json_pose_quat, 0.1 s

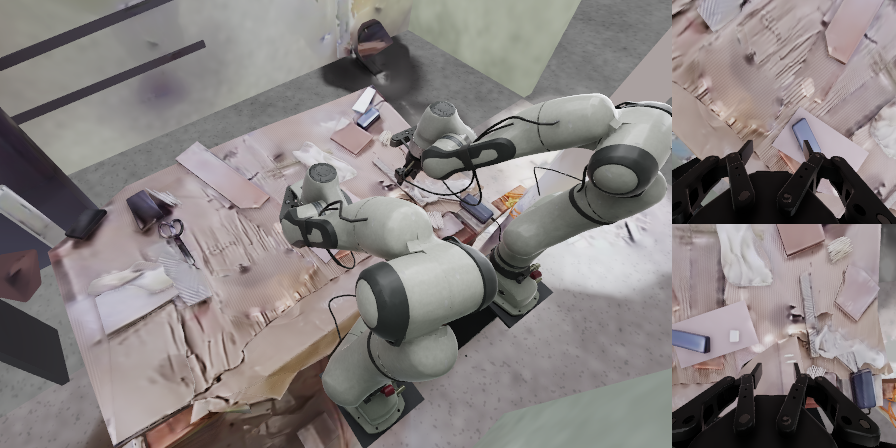R 421 -201 213, 18 0 -98, -6 -100 -1, 55. L 433 207 198, 22 7 -97, 73 -67 12, 81. Camera -126 472 1154, 47 -31 -83, -56 -83 0
{"right": {"position": [0.421, -0.201, 0.213], "rotation": [0.003, -0.995, 0.030, -0.092], "gripper": 0.055}, "left": {"position": [0.433, 0.207, 0.198], "rotation": [0.014, 0.907, 0.404, 0.114], "gripper": 0.081}}

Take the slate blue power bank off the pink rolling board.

{"right": {"position": [0.433, -0.178, 0.190], "rotation": [0.005, -0.997, 0.035, -0.072]}, "left": {"position": [0.445, 0.187, 0.172], "rotation": [0.013, 0.888, 0.449, 0.098]}}
